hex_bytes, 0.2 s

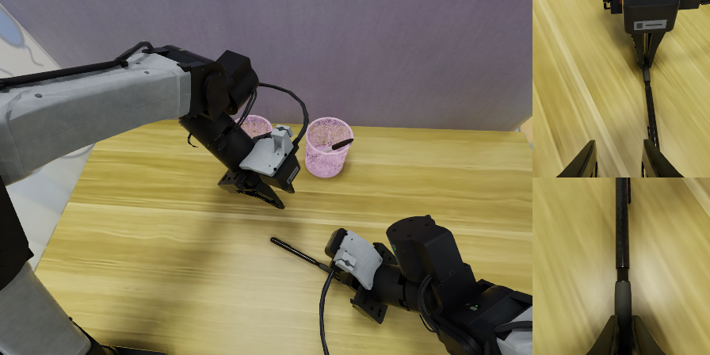R 92 535 113, -58 74 33, 50 1 87, 9. L 0 427 214, 62 69 -36, -53 3 -85, 29. Camera 550, -5 86 50, 100 6 0

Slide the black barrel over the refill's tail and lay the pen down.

8147E98028308187EDF187FD806800800800800B26
